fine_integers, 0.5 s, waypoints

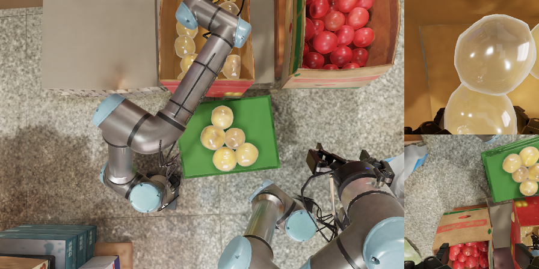R 261 -226 514, 46 -1 -89, 0 100 -1, 87. L 742 170 54, 8 12 -99, -98 -14 -9, 87. Camera 212 4 1205, 5 10 -99, 16 -98 -9
26146,-22556,51354,-60,26674,-136,8750,74160,17022,5444,-22741,19541,311,8674

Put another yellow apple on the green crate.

26147,-22553,51356,-61,26673,-135,8760,74114,17014,5567,-22707,19507,279,3448
